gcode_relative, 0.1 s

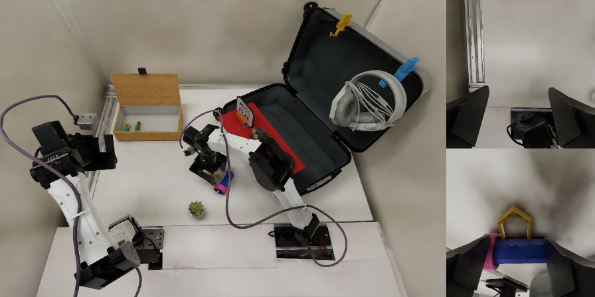R 242 11 35, -6 2 -100, 85 -53 -6, 72. L 192 369 278, 67 2 -74, 3 -100 -1, 80. Camera -180 5 950, 52 -2 -86, -2 -100 2

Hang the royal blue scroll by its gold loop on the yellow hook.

T1 G91 G1 X-0.3 Y0.5 Z-2.3 A0.0 B-0.1 C0.2 S73.1
T2 G91 G1 X0.0 Y0.0 Z0.0 A0.0 B0.0 C0.0 S80.4
